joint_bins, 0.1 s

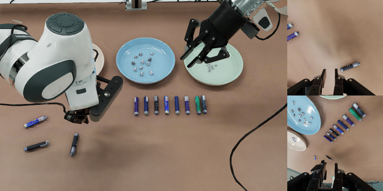R joints 33 25 -12 -101 53 113 42, 529 -132 214, -26 60 -75, -77 -60 -21, 25. L joints -41 22 0 -120 3 141 74, 435 143 87, -1 1 -100, -89 46 1, 24. Camera -8 -2 854, 55 -1 -83, -1 -100 1

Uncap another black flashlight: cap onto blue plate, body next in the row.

128 128 128 128 128 128 128 72 131 127 126 126 130 129 141 69
